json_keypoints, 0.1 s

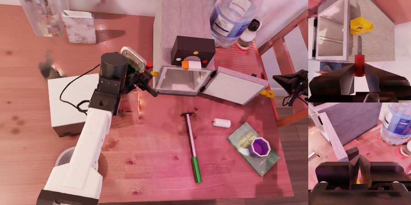R 499 -312 211, 60 59 -54, 71 -71 1, 0. L 529 100 212, 64 -63 -44, 69 72 -1, 17. Camera 147 201 847, 38 -16 -91, -6 -99 15
{"right": {"points": [427.3, -382.7, 276.2, 491.9, -304.9, 210.7, 506.0, -319.1, 210.8]}, "left": {"points": [451.1, 174.6, 264.4, 541.3, 112.8, 211.5, 515.7, 86.2, 211.9]}}

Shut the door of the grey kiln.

{"right": {"points": [427.6, -382.7, 277.4, 491.7, -303.2, 213.7, 505.9, -317.2, 213.7]}, "left": {"points": [450.6, 174.5, 274.4, 535.3, 105.8, 223.3, 521.3, 91.5, 223.4]}}
